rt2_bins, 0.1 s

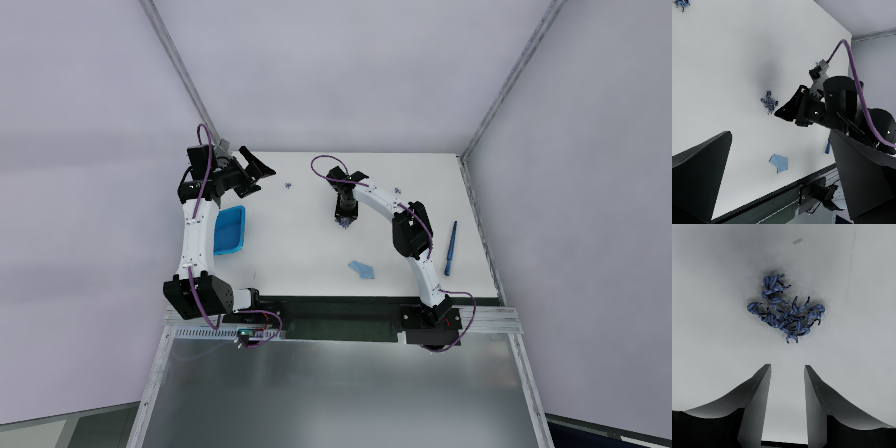R 355 -7 55, 20 4 -98, -10 -99 -6, 32. L 356 259 308, 75 -42 -51, 12 -67 73, 92. Camera -161 13 952, 49 2 -87, 3 -100 0

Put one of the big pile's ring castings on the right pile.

0 128 128 128 128 128 128 165 128 128 128 128 128 128 0
